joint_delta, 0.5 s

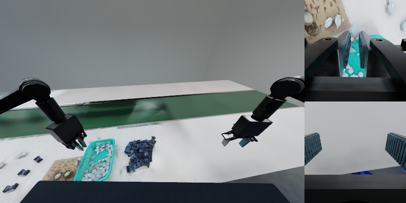R joints 18 5 -111 98 105 29, 377 -441 92, 2 1 -100, -4 -100 -1, 84. L joints -21 9 -114 79 -107 66, 363 403 88, 0 1 -100, 98 -19 0, 12. Torso joints 54. Base. Camera 100 0 559, 84 1 -54, 1 -100 -1

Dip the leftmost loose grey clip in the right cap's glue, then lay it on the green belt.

L500500500500500500497 B507498495
